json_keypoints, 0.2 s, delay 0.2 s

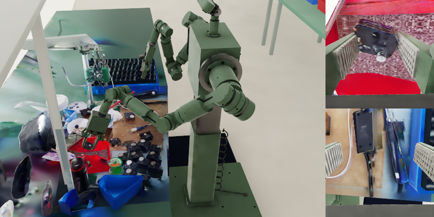R 372 -438 202, 31 -1 -95, -1 -100 1, 85. L 677 85 97, 41 -6 -91, -91 -10 -40, 47. Base. Head 0 55. Camera 438 1523 1288, -8 -82 -56, -100 10 0
{"right": {"points": [334.7, -436.6, 316.4, 372.4, -384.9, 202.1, 371.7, -490.1, 202.7]}, "left": {"points": [628.3, 92.9, 206.5, 646.5, 82.0, 83.7, 707.6, 88.4, 110.5]}, "base": [0.0, 0.0, 0.000], "head": [0.001, 0.959]}

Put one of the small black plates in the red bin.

{"right": {"points": [334.7, -436.6, 316.5, 372.5, -384.9, 202.2, 371.8, -490.1, 202.8]}, "left": {"points": [646.8, 91.2, 165.4, 668.3, 80.8, 44.0, 723.3, 86.8, 68.2]}, "base": [-0.1, -0.1, 0.000]}
